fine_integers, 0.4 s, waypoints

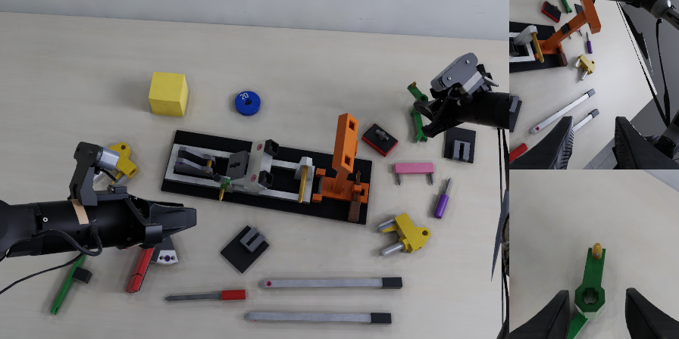R 568 -281 56, 49 51 -71, 74 -67 2, 39. L 218 104 296, 34 -80 -49, -37 -59 72, 31. Camera -1 -14 951, 40 4 -91, 10 -99 0
56756,-28099,5641,-24284,-10818,-10208,3907,21778,10381,29621,21286,-2193,6082,3127

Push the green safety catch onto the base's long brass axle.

57250,-27107,4105,-24288,-10677,-10098,4010,21784,10379,29639,21285,-2173,6095,3194
